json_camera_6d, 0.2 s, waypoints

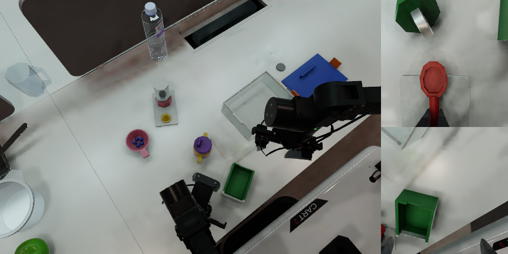R 217 64 668, -15 47 87, 97 25 4, 76. L 16 230 721, 10 14 99, 92 37 -15, 7. Camera 772, 0 -37 -93
{"right": {"position": [0.217, 0.064, 0.668], "rotation": [0.200, -0.849, 0.489, 0.968, 0.249, 0.036], "gripper": 0.076}, "left": {"position": [0.016, 0.230, 0.721], "rotation": [0.384, -0.919, 0.086, 0.917, 0.370, -0.147], "gripper": 0.007}}

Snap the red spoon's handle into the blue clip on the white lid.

{"right": {"position": [0.217, 0.065, 0.668], "rotation": [0.200, -0.849, 0.489, 0.968, 0.249, 0.036], "gripper": 0.075}, "left": {"position": [0.016, 0.232, 0.723], "rotation": [0.383, -0.919, 0.093, 0.918, 0.368, -0.146], "gripper": 0.000}}
